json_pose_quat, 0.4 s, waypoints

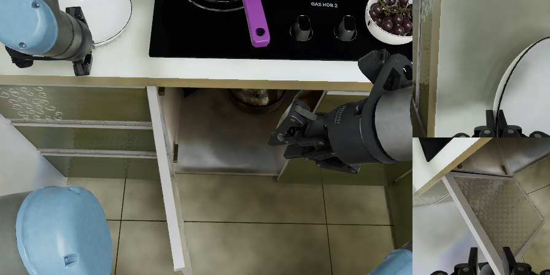R 287 -138 177, 22 51 -83, -34 -76 -55, 30. L 560 230 41, 54 6 -84, 83 12 55, 6. Camera 61 -30 694, 41 1 -91, 3 -100 0
{"right": {"position": [0.287, -0.138, 0.177], "rotation": [0.283, -0.937, 0.197, -0.059], "gripper": 0.030}, "left": {"position": [0.560, 0.230, 0.041], "rotation": [0.194, 0.630, 0.722, 0.209], "gripper": 0.006}}

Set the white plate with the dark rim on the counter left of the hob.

{"right": {"position": [0.287, -0.138, 0.176], "rotation": [0.283, -0.937, 0.196, -0.059]}, "left": {"position": [0.560, 0.230, 0.038], "rotation": [0.194, 0.631, 0.722, 0.209], "gripper": 0.000}}
